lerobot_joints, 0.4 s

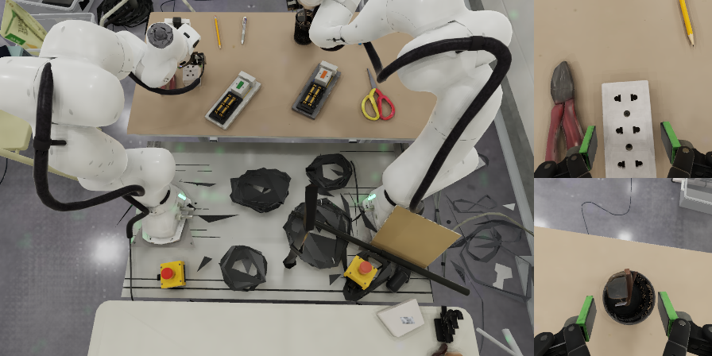R joints 23 13 3 -112 -44 155 55, 662 -103 162, 64 0 -77, 15 -98 13, 66. L joints 6 -12 -13 -157 30 173 -42, 487 326 55, 47 3 -88, 8 -100 0, 70. Camera -315 11 987, 35 2 -94, 1 -100 -2
{"right_j1.pos": 23.4, "right_j2.pos": 13.2, "right_j3.pos": 3.3, "right_j4.pos": -111.7, "right_j5.pos": -44.4, "right_j6.pos": 155.1, "right_j7.pos": 54.9, "right_grip.pos": 80, "left_j1.pos": 6.0, "left_j2.pos": -11.9, "left_j3.pos": -13.5, "left_j4.pos": -157.4, "left_j5.pos": 29.7, "left_j6.pos": 172.8, "left_j7.pos": -41.6, "left_grip.pos": 85}

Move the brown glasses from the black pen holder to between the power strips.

{"right_j1.pos": 26.4, "right_j2.pos": 22.3, "right_j3.pos": -0.2, "right_j4.pos": -103.6, "right_j5.pos": -52.1, "right_j6.pos": 154.2, "right_j7.pos": 65.0, "right_grip.pos": 81, "left_j1.pos": -5.6, "left_j2.pos": -26.2, "left_j3.pos": -6.0, "left_j4.pos": -160.0, "left_j5.pos": 16.4, "left_j6.pos": 160.6, "left_j7.pos": -31.0, "left_grip.pos": 85}
